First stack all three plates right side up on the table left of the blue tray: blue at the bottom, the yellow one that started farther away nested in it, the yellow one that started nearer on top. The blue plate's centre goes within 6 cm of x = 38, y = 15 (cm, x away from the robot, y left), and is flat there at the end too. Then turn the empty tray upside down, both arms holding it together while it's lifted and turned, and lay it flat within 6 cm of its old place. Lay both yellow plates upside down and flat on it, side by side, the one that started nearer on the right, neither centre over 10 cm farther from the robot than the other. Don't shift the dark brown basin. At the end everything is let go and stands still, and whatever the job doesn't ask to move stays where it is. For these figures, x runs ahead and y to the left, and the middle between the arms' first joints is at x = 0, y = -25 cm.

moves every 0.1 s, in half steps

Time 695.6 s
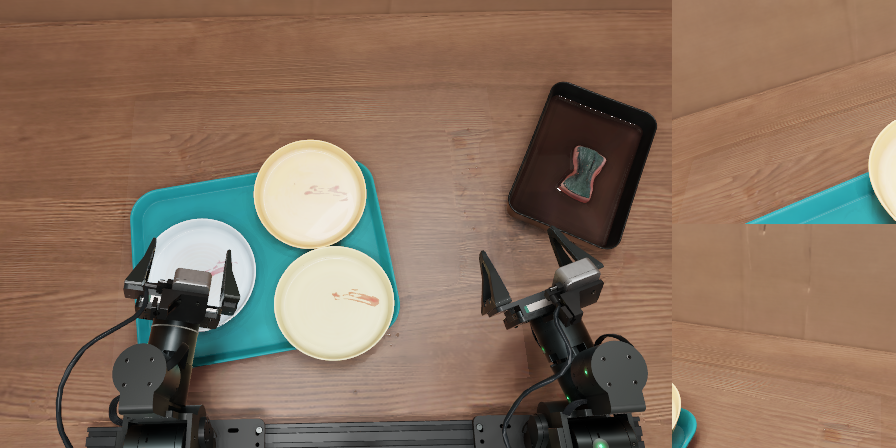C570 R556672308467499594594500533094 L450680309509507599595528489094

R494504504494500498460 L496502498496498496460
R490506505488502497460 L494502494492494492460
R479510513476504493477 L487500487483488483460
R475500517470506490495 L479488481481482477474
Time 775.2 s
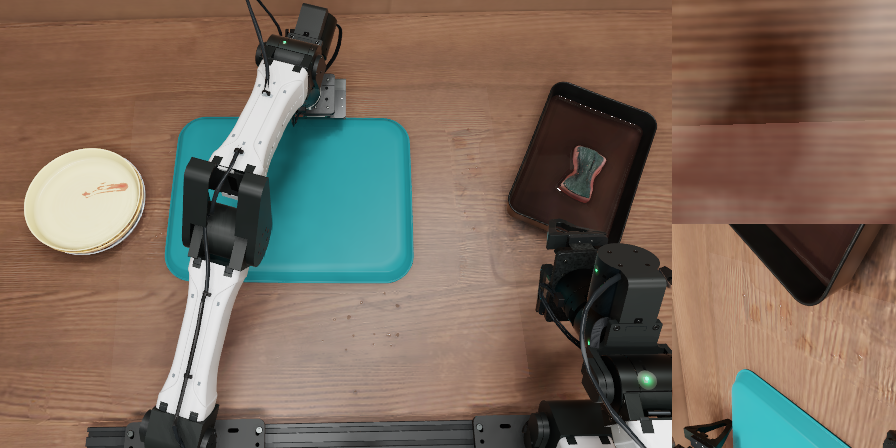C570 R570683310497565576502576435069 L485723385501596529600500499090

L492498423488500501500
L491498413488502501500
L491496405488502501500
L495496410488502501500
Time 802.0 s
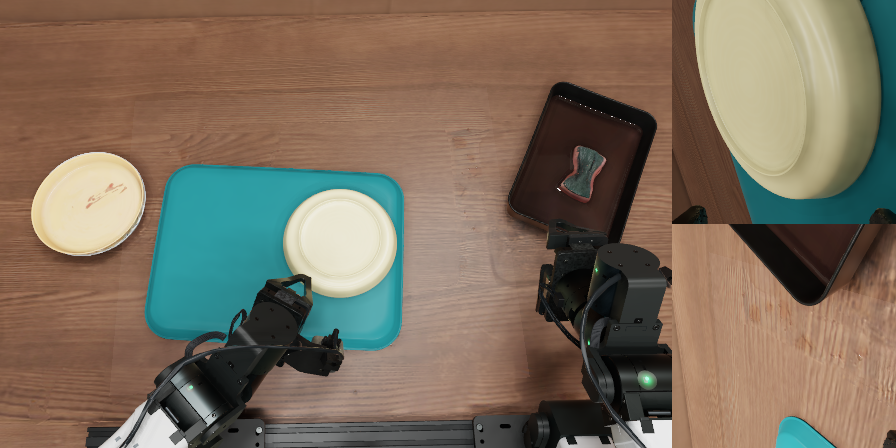C570 R570683310497565576502576435069 L486700298536564568467577445054

L510466509504498492500
L509468511504498492500
L509468511504498492500
L508474508504498492500
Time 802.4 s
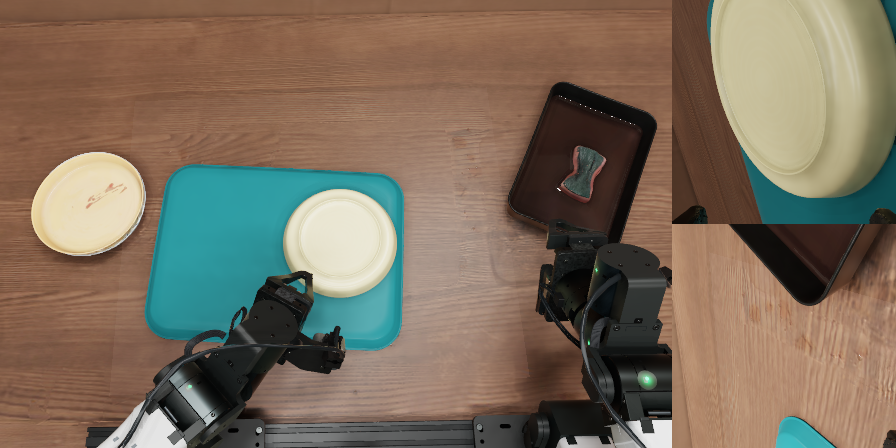C570 R570683310497565576502576435069 L487697299537562569469578446054

L504486504
L502492502
L502494502
L502496502
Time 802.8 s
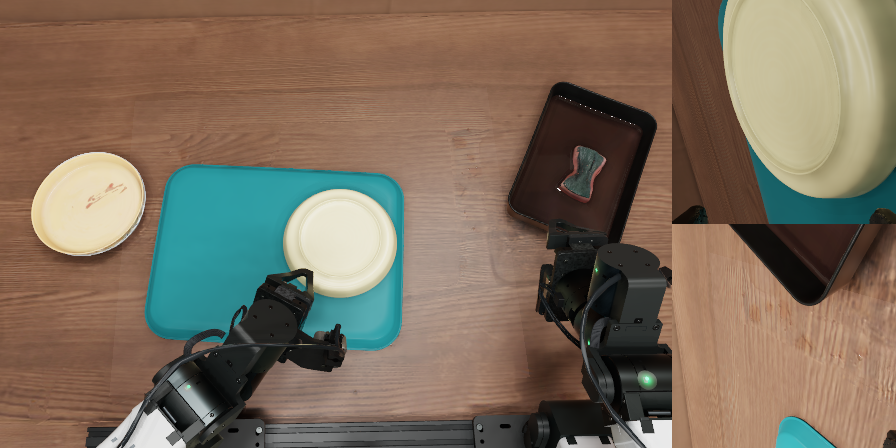C570 R570683310497565576502576435070 L487696299537561569471579446054

hold
hold
L484492503496496500472
L466486504492490500472
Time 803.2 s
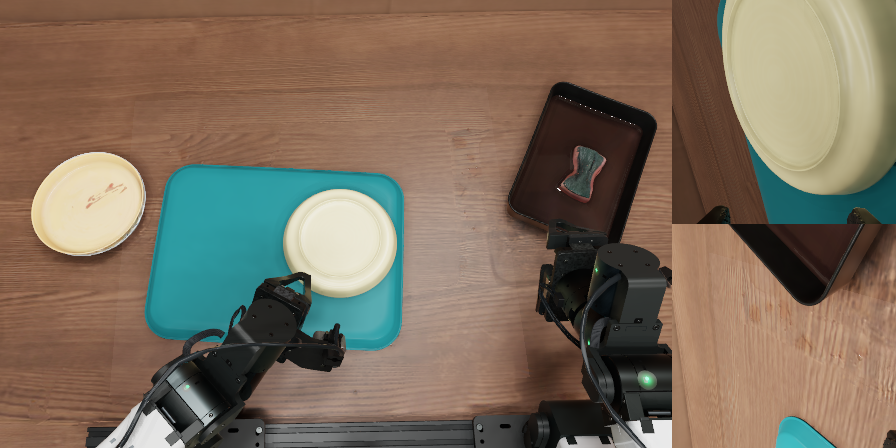C570 R570683310497565576502576435070 L485695299536562570471578445033

L444476507488486499487
L433472508486484499500
L436472506484486499500
L438470505484488499500
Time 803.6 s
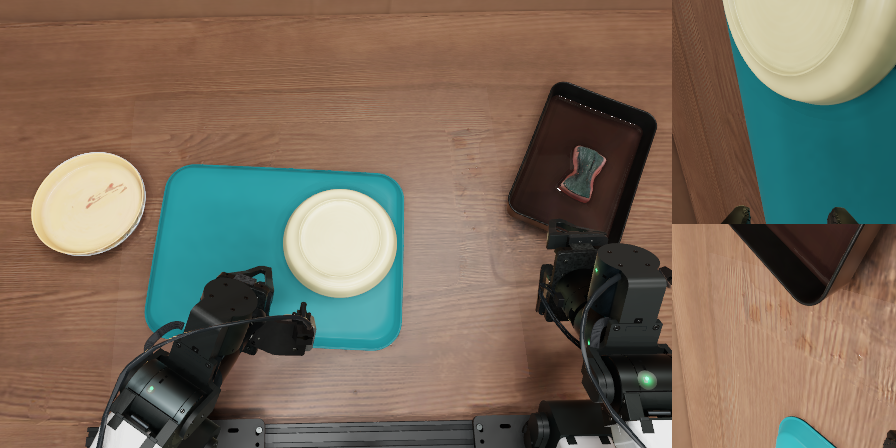C570 R570683310497565576502576435070 L472690301525568569480574435026

L438472505482490499500
L438472505482492497500
L438476505482492499500
L440478505480494499500
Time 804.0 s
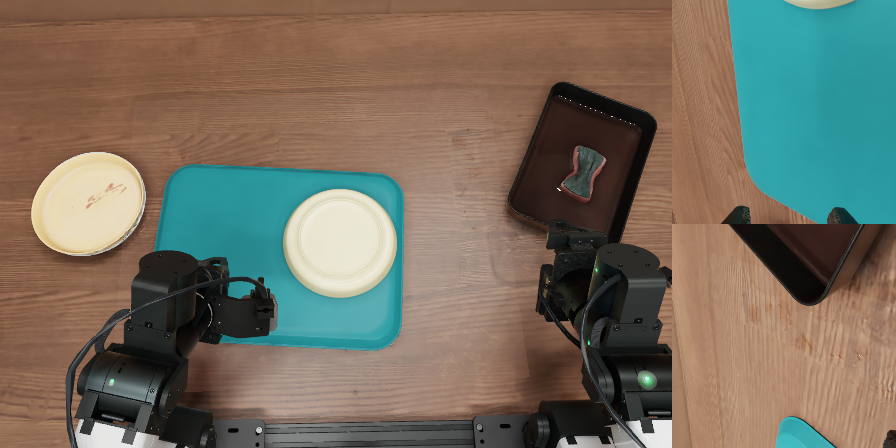C570 R570683310497565576502576435070 L458684303514574565491567426026

L440478505480494499500
L438484507480494497500
L433492508482494497500
L433498508482494497500
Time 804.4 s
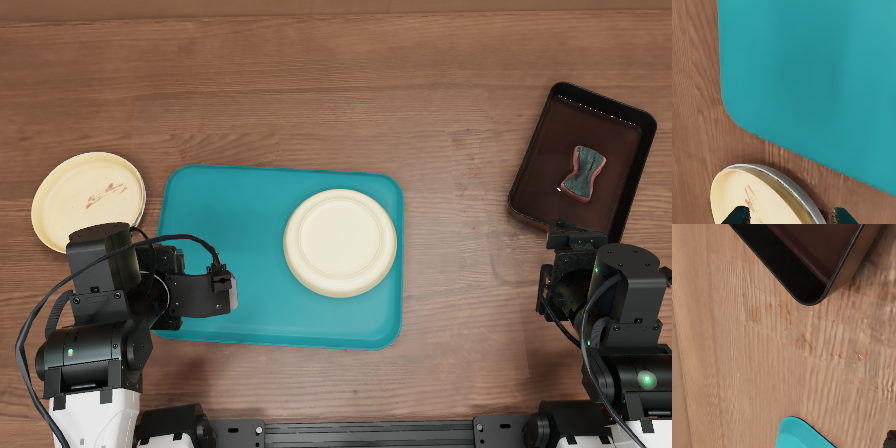C570 R570683310497565576502576435070 L444681304506581558501558418026

L434502506482492499500
L432502506482490499500
L428504506480488499500
L425504508480488497500
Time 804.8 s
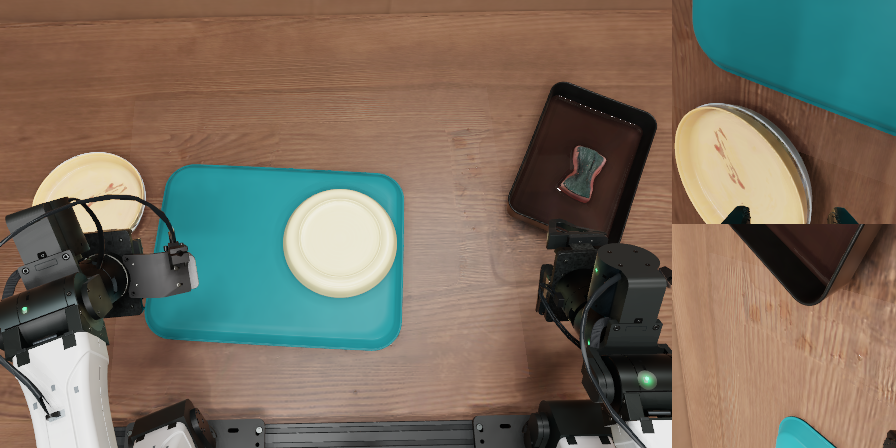C570 R570683310497565576502576435070 L430681306500588548510548413026

L423506508480486497500
L424508506480486499500
L422510504480484499500
L424512502480484501500
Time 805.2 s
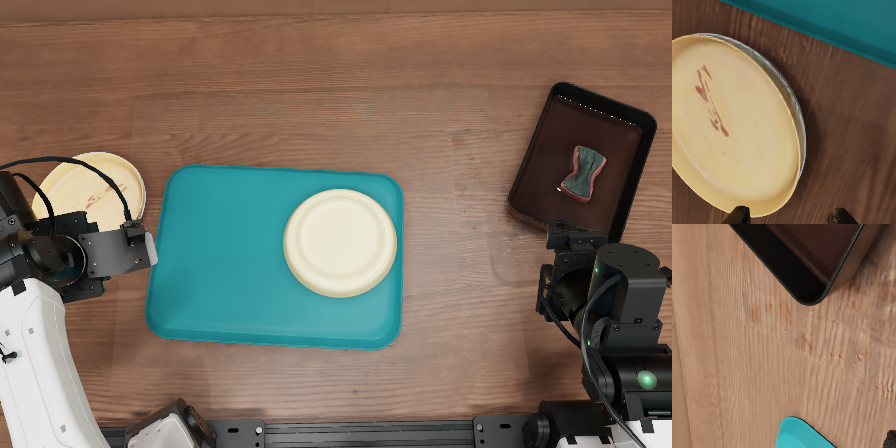C570 R570683310497565576502576435070 L417681308496592539521539410026

L432512500482486501500
L450512497484490499500
L464520498488494499500
L474528499490496499500
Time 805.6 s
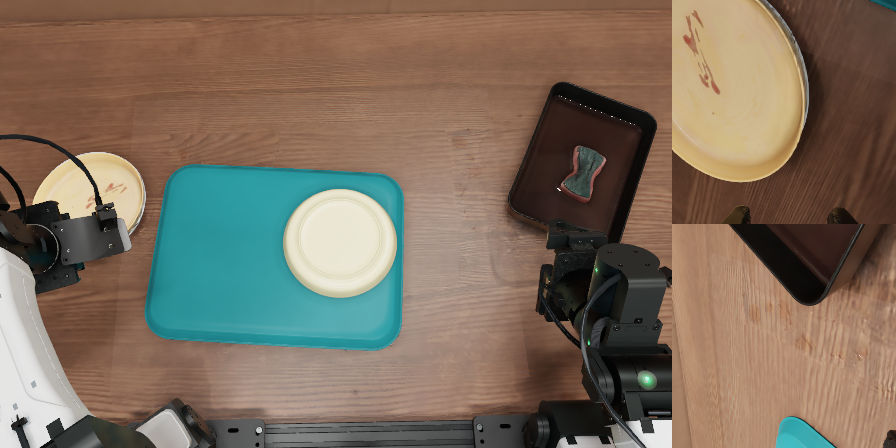C570 R570683310497565576502576435070 L409682309493594533527534410026

L478532499492496500500
L480530501492498500500
L484528497492498498500
L488530497494498498500
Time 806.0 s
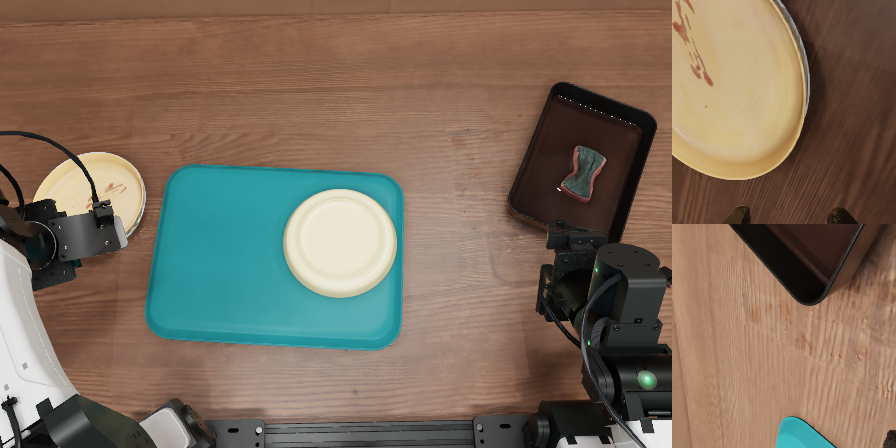C570 R570683310497565576502576435070 L406685311491595531528532409026

L490528497
L496532496496500496500
L501536490492500494500
L503536486490500493500
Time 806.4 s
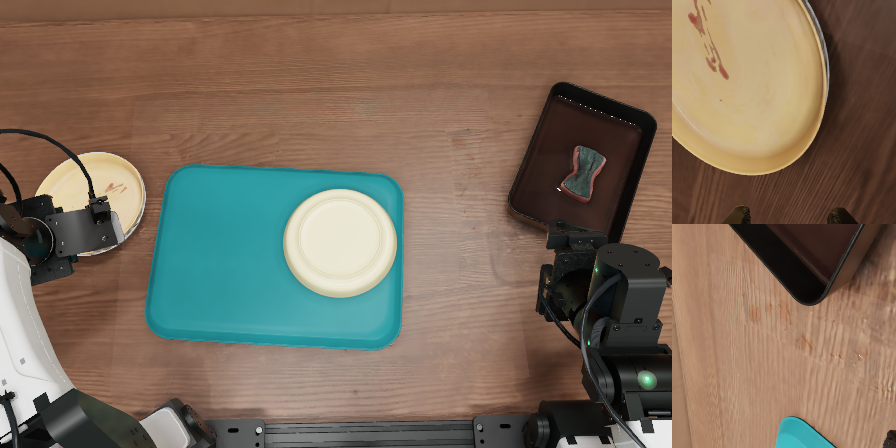C570 R570683310497565576502576435070 L404685312490594533527534410026

L505534484490500493500
L505532484492500494500
L505532484492500494500
L507532484492500494500
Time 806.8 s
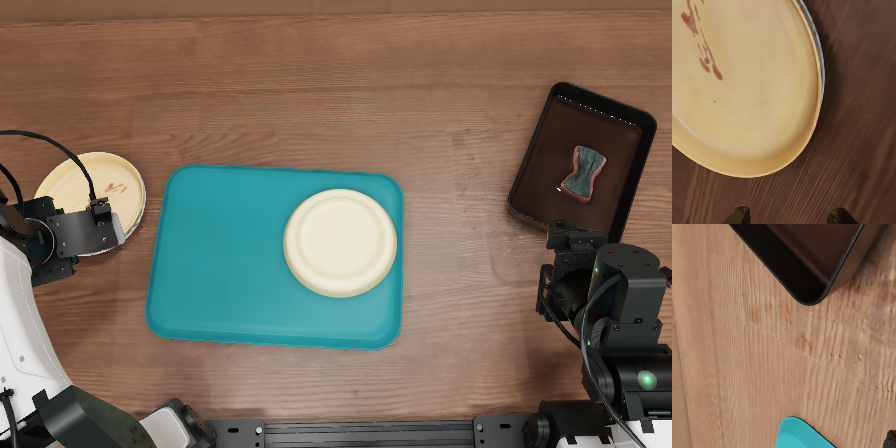C570 R570683310497565576502576435070 L405687312490594531528533410026

L507526486492500494500
L504514492
L502506496
L502504498
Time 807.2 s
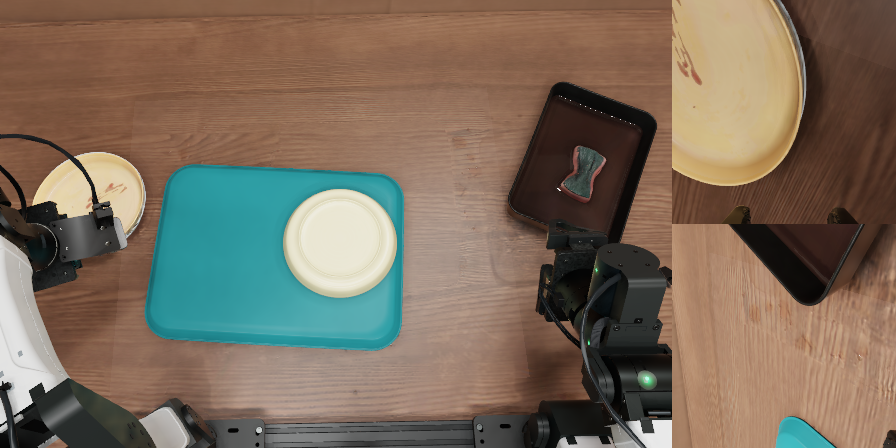C570 R570683310497565576502576435070 L405689311492595529529530409026

L502502498
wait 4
L502516504
L500530506
L497554514
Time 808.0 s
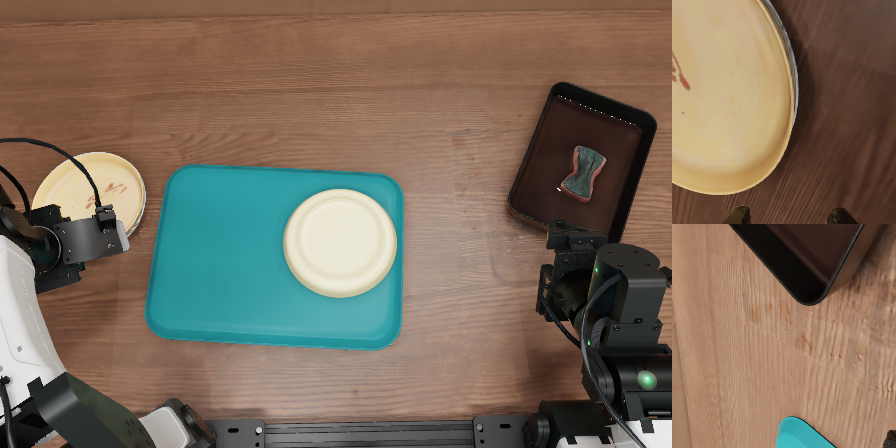C570 R570683310497565576502576435070 L405692311492595529529530409026

L497568518502500498500
L499564516
L503558514
L501546518
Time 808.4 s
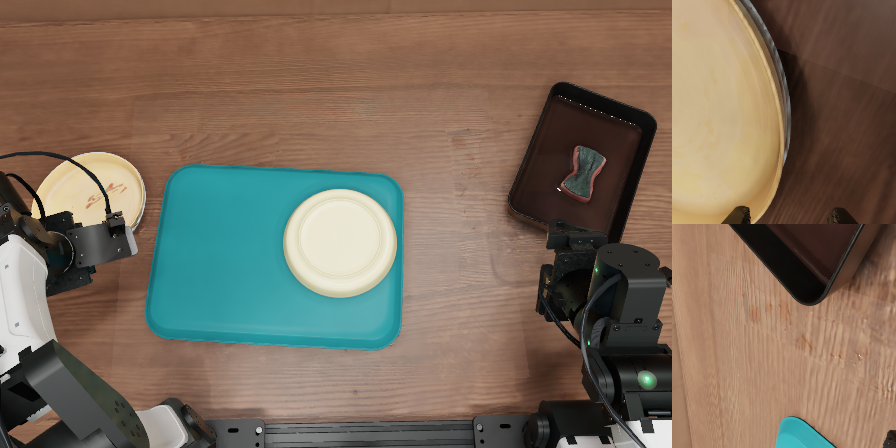C570 R570683310497565576502576435070 L403704313492596529529530409026

L501542518
L503534516
L503528514
L503518514
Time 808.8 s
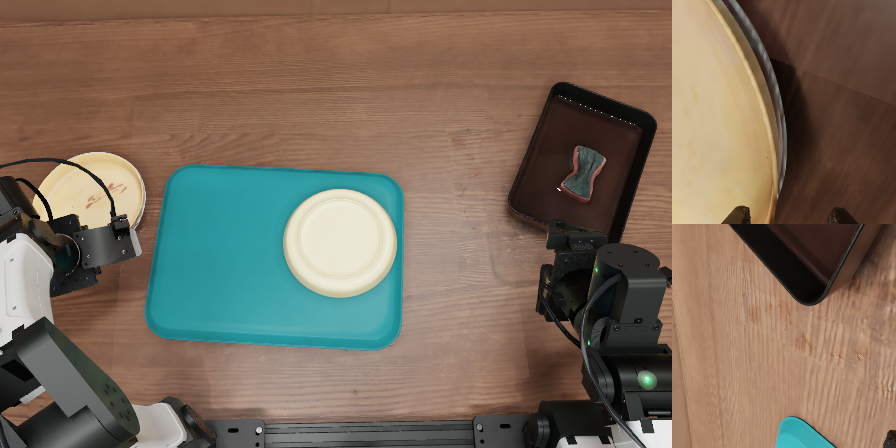C570 R570683310497565576502576435070 L403710314493596528529529409026

L503516512
L503514514
L505514514
L505516514
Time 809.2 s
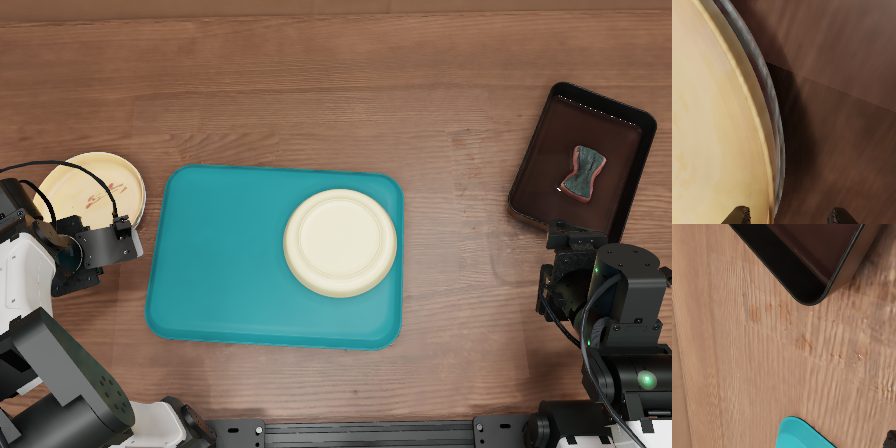C570 R570683310497565576502576435070 L402712315493596528529529409026

L505514514
L507510514
L507504512
L507500512
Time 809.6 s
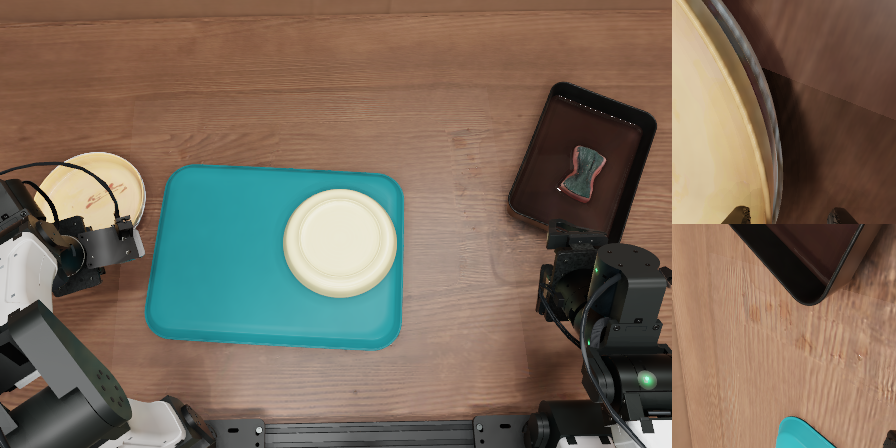C570 R570683310497565576502576435070 L402714315493596528530529409026

L505500510
L505498510
L507498510
L506500508
L502500506
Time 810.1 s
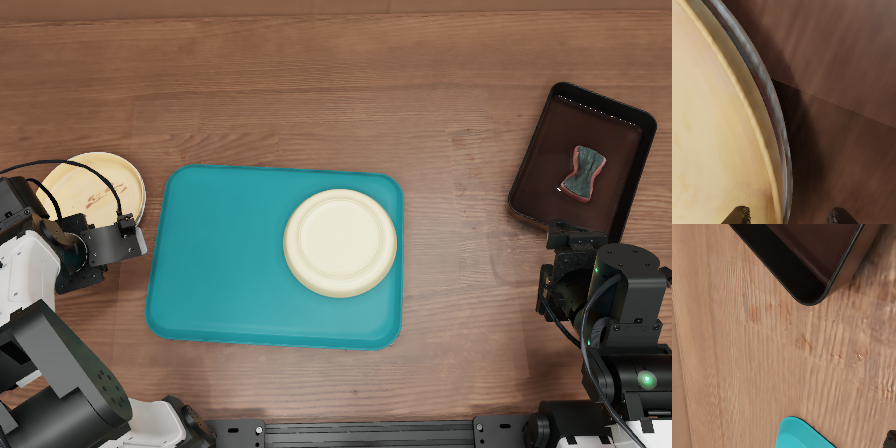C570 R570683310497565576502576435070 L403714316493595529529530409026

hold
hold
hold
hold
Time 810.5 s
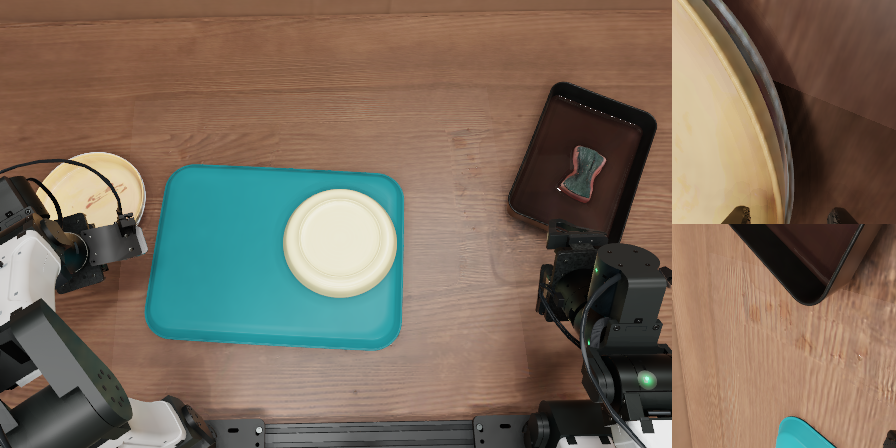C570 R570683310497565576502576435070 L403714316493595529530530409026

L500500500500500500474
L500498500500500500474
L500498500500500500493
hold
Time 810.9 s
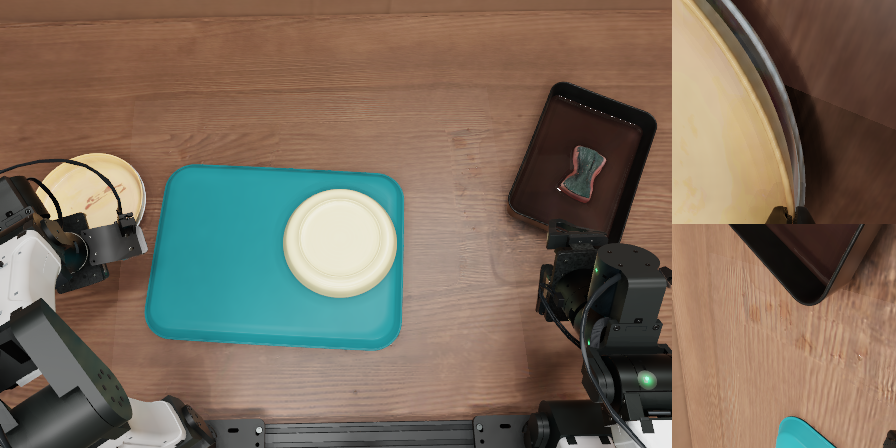C570 R570683310497565576502576435070 L403714316493595529530530409003

hold
hold
L496474506502500502498
L491450512506500504498
L489426515508500504498
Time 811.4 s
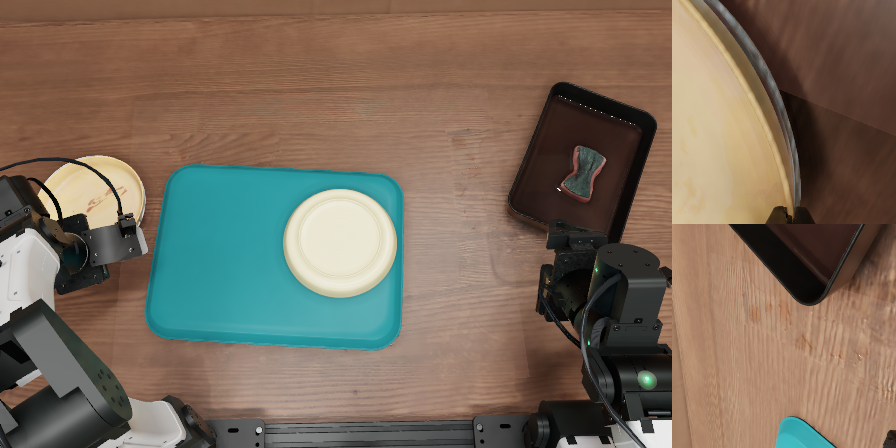C570 R570683310497565576502576435070 L404713315495596526530527408003

L485406521512500507498
L481406525516500509498
L483418525515500511498
L487442519512500509498
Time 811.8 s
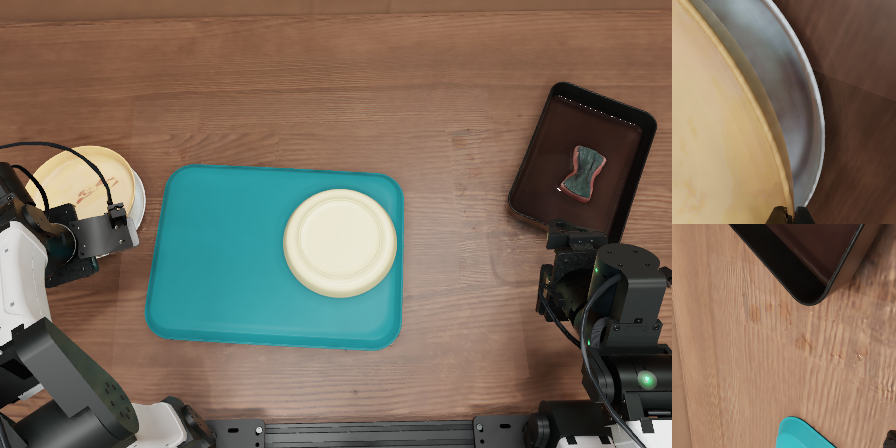C570 R570683310497565576502576435070 L403705316494596527530528409003

L489456515512500507498
L489462515510500507498
L489462515510500507498
L489462515510500507498
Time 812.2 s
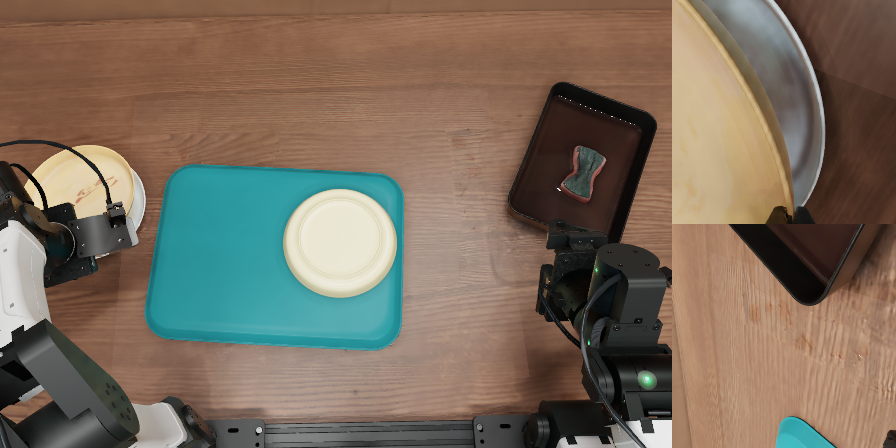C570 R570683310497565576502576435070 L403704316494596527530528409003

L489464517512500507498
L491470514510500507498
L496482508506500502498
L496492504
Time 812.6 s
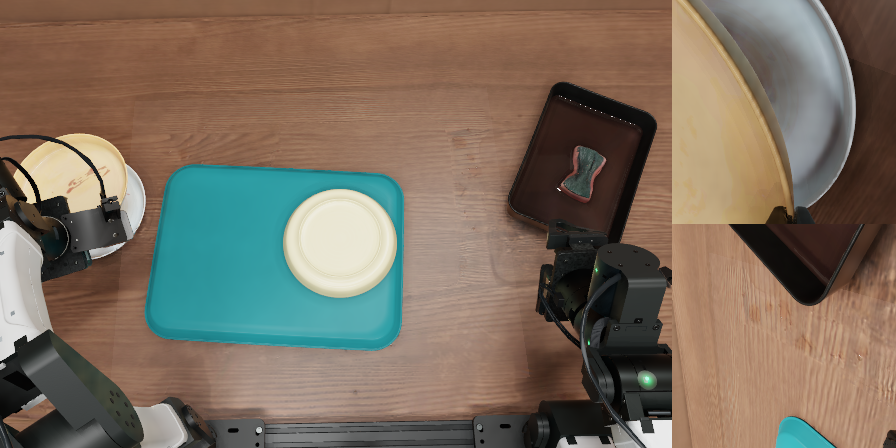C570 R570683310497565576502576435070 L402700318491595531529532410003

hold
hold
hold
L506494502500498494498
L512486503501494488498
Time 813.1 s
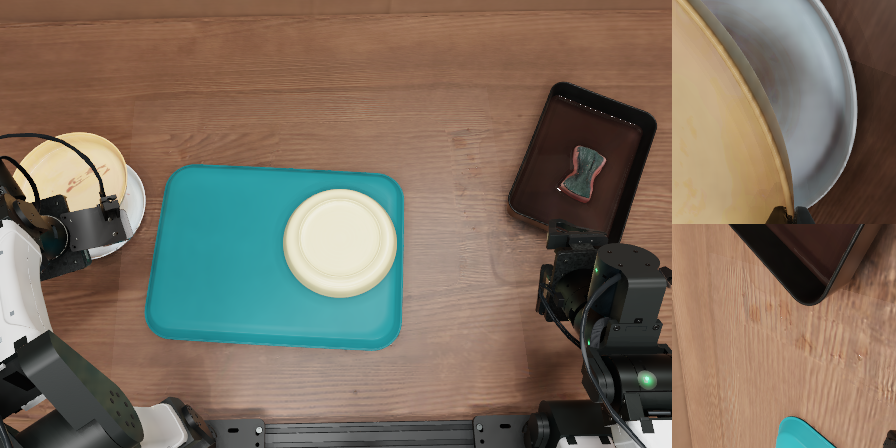C570 R570683310497565576502576435070 L403699318493595531530532410003

L524472507501486476498
L532464510502478466498
L537460514502472460498
L539462516502470456498
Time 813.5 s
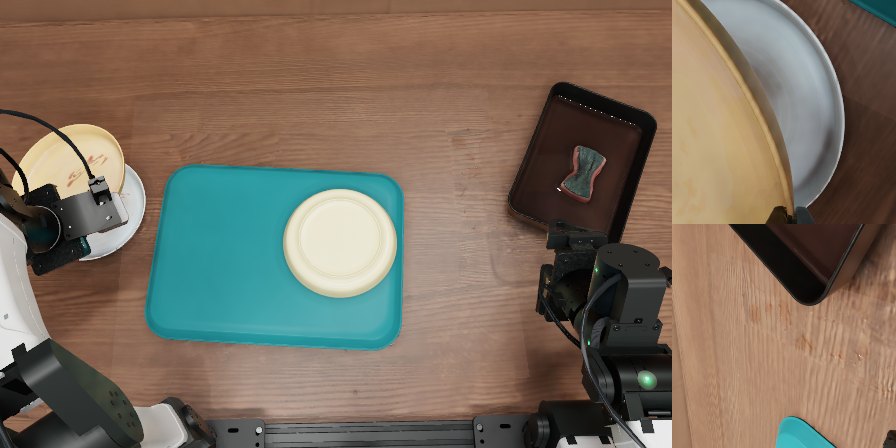C570 R570683310497565576502576435070 L407691318504595532542527414003

L543468516501470454498
L545472519499470452498
L547474519499468450498
L549472521499468450498
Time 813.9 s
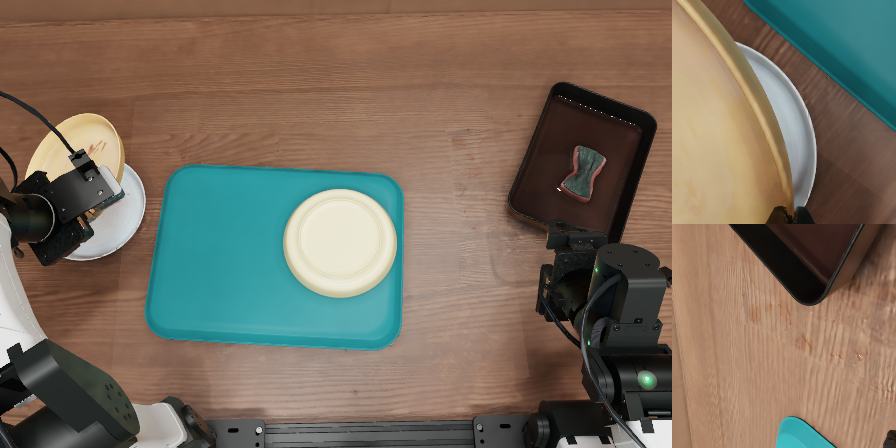C570 R570683310497565576502576435070 L414683320519592534559517421003

L549474519499468448498
L549474521499468448498
L551476521499470448498
L551476521497470448498
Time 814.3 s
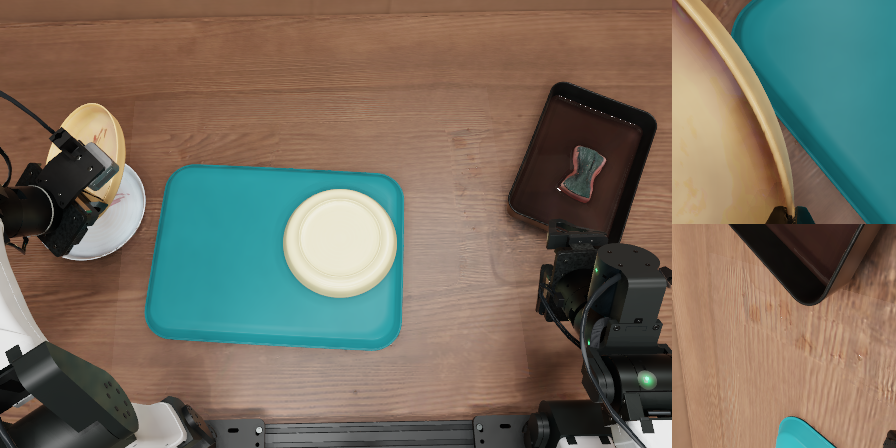C570 R570683310497565576502576435070 L420677322534586539573503432003

L551476519497470446498
L553474519497470446498
L553476519497470446498
L555476517497472446498
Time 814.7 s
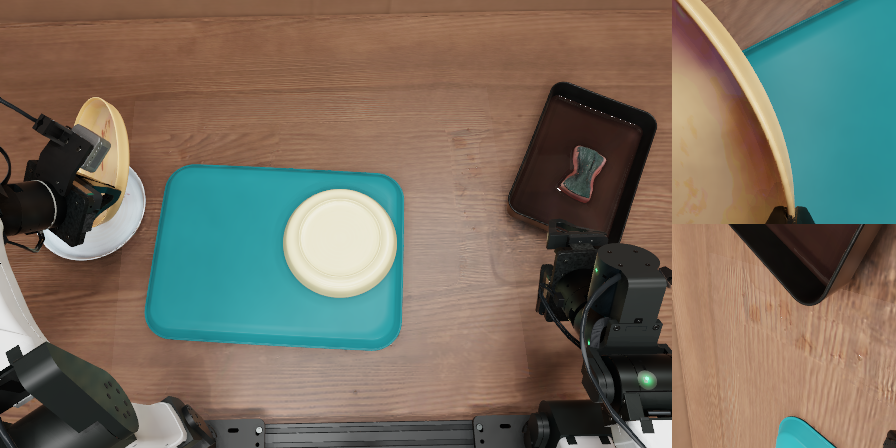C570 R570683310497565576502576435070 L426673325546576546581484444003

L557478513497472444498
L560482509497472444498
L560486507495472444498
L558486505493472442498
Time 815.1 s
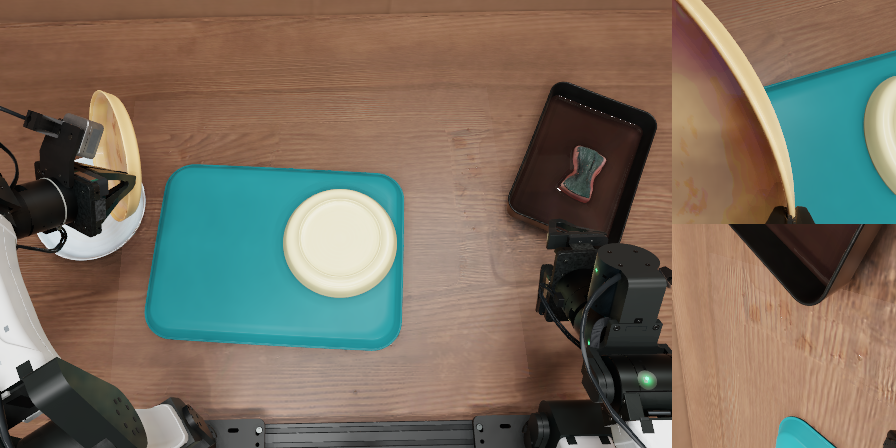C570 R570683310497565576502576435070 L433669328554563555583467455003

L556488503491472441498
L554490501491474439498
L554492501489474439498
L552496499488474437498
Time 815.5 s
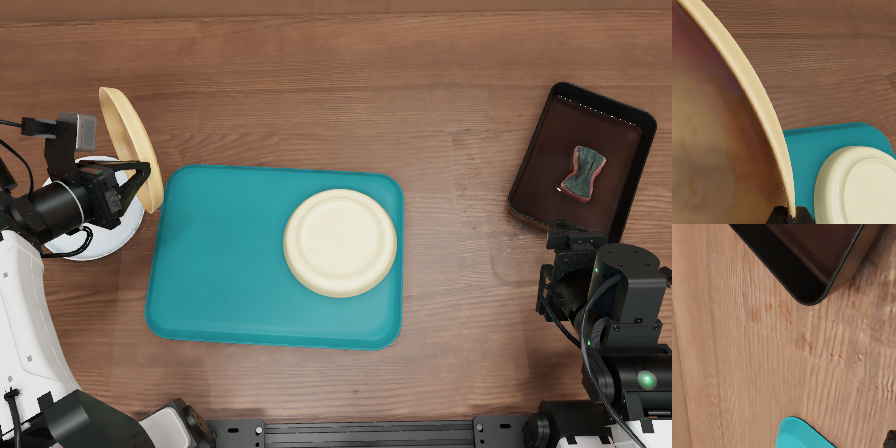C570 R570683310497565576502576435070 L438665331558547566580451465003

L550502497484474437498
L546510493482474435498
L542518492480476433498
L541524490476476433498
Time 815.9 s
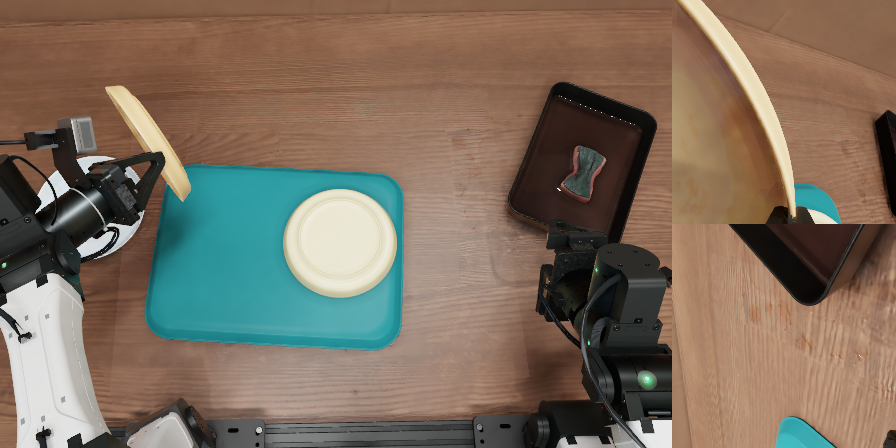C570 R570683310497565576502576435070 L444662333558529576570435471002

L537530490474476432498
L533534492472476432498
L524542495472474432498
L518550499472470434498
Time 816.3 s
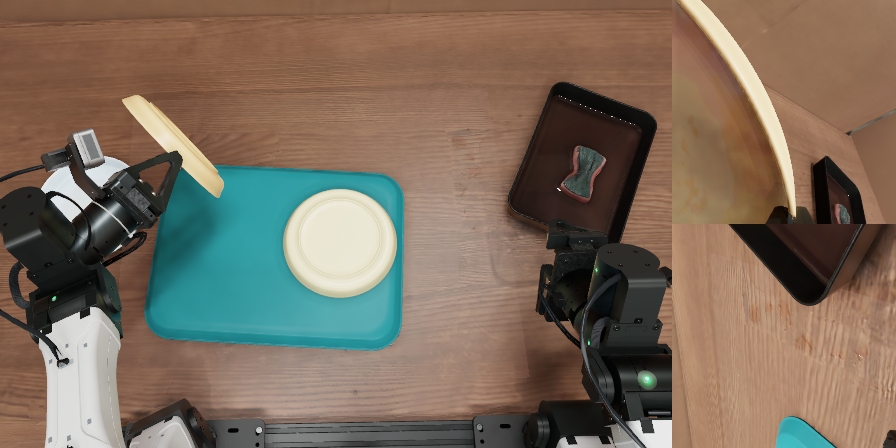C570 R570683310497565576502576435070 L449661332558513581552418475002

L512554501470468436498
L506554502471466438498
L498552504475464441498
L492554504477464441498
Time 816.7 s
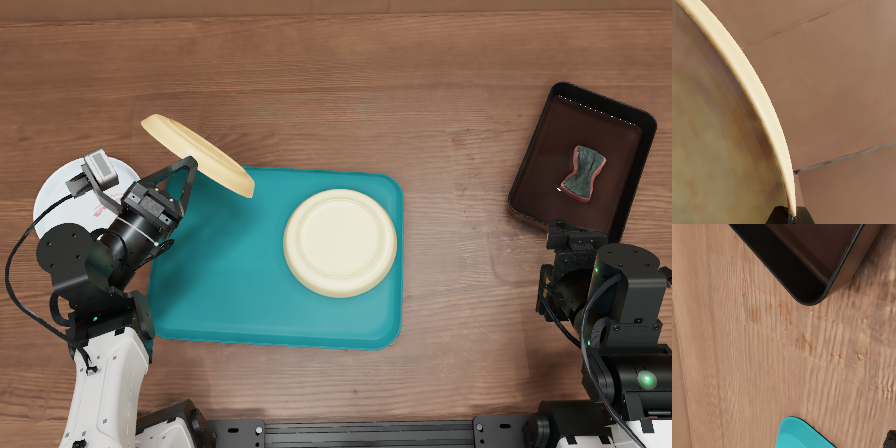C570 R570683310497565576502576435070 L453663332551501586531407483002

L486560505477462441498
L484566507477462441498
L482570507477468453498
L478568505480472465498
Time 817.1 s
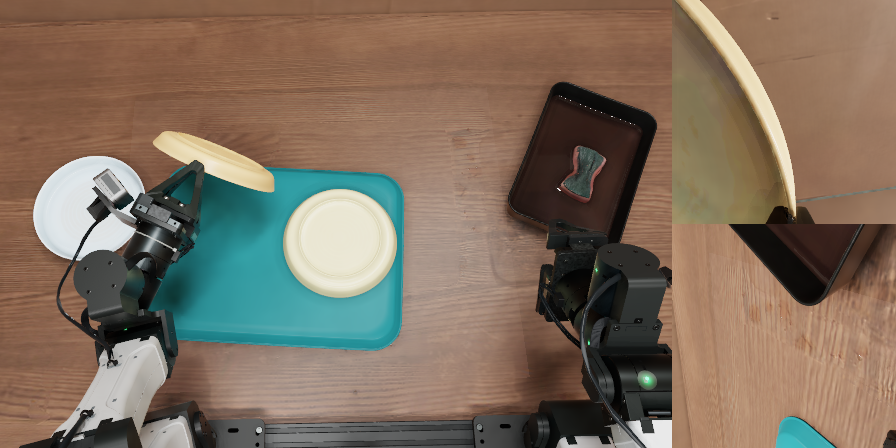C570 R570683310497565576502576435070 L454668332540493591510401489002

L478564503483476475498
L484558501485482481498
L488550499487486487498
L490546497488488491498
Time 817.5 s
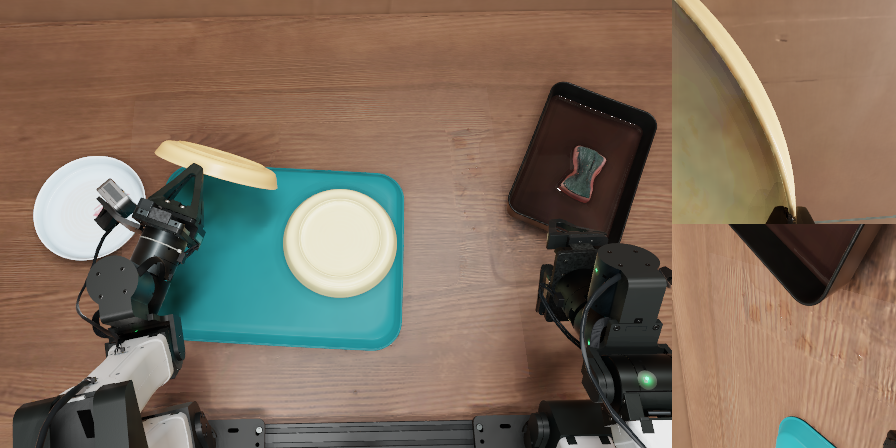C570 R570683310497565576502576435070 L452671333534492594502400491002

L492546496490490493498
L492552494488492495498
L492550494488492497498
L492542492488492497498
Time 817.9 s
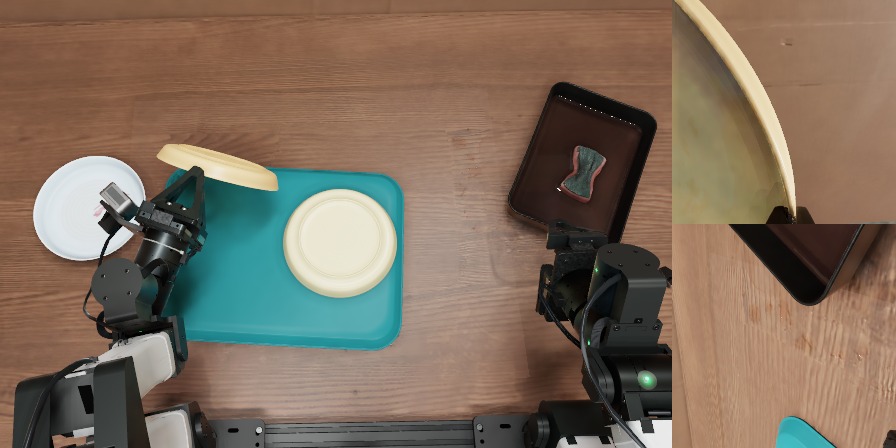C570 R570683310497565576502576435070 L452674334533493594501400492002

L492534492490494497498
L494532492492494498498
L494532492492494498498
L494534492490494497498
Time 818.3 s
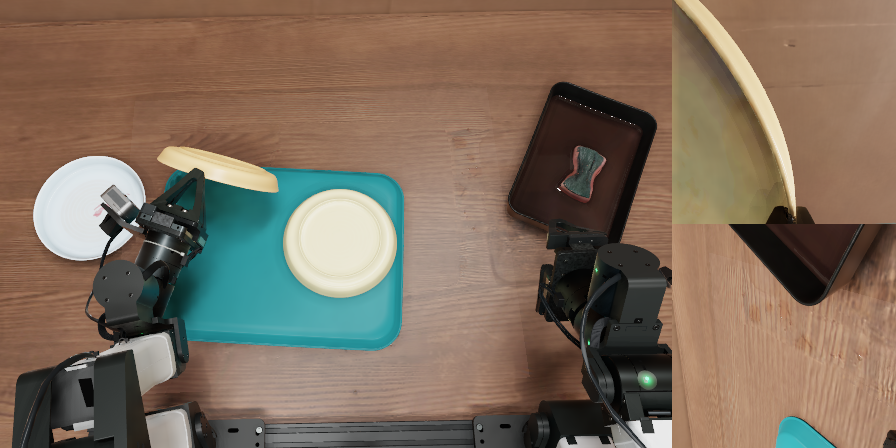C570 R570683310497565576502576435070 L452676333532494594500400493002

L494526494492494500498
L496512498
L498508500
L500504500
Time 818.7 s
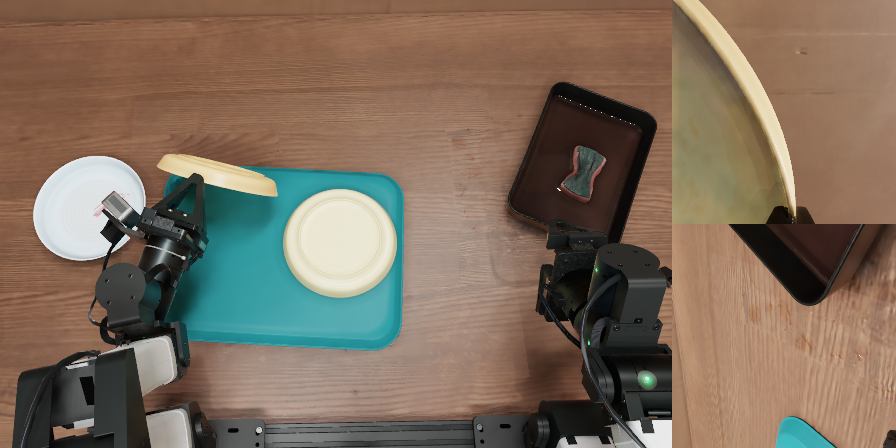C570 R570683310497565576502576435070 L451678333530495595500400495002

hold
L500504500
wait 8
L500502500498500500534
L500502500498500500534
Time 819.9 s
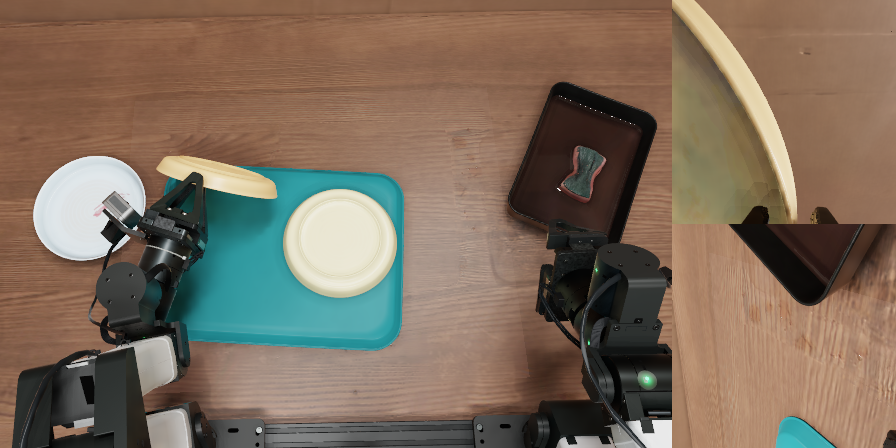C570 R570683310497565576502576435070 L451679333530497595501400496025

L500498500500500498520
L500492500
L500494500
L500492500
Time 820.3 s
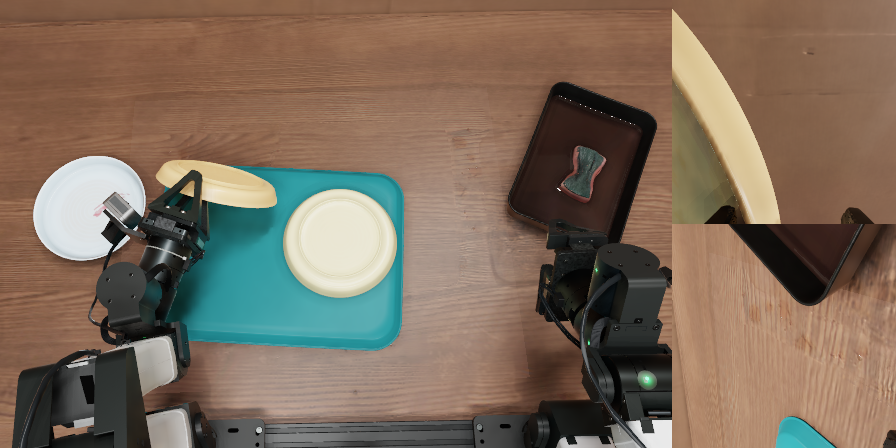C570 R570683310497565576502576435070 L451679333530497595501400496035

L497494490
L495496482502500496500
L490504463496502496500
L485512453492502498500
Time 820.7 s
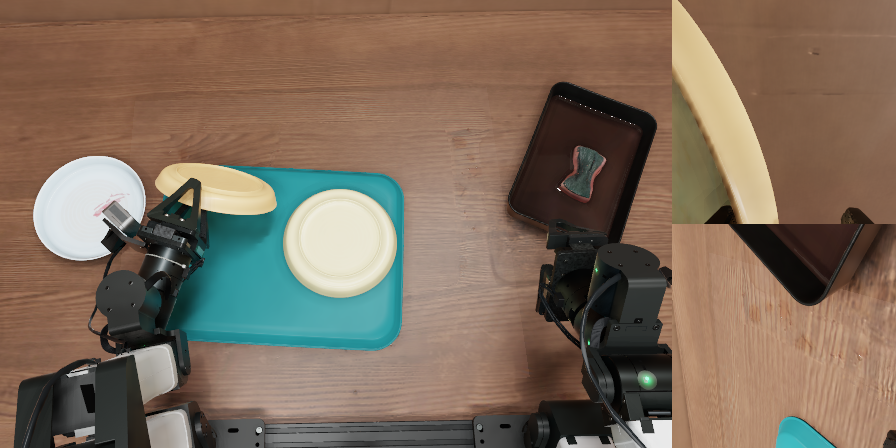C570 R570683310497565576502576435070 L450681329529499596499400499035

L485526447480504503519
L489540447471506508519
L493540450477508515509
L493538454481510519500
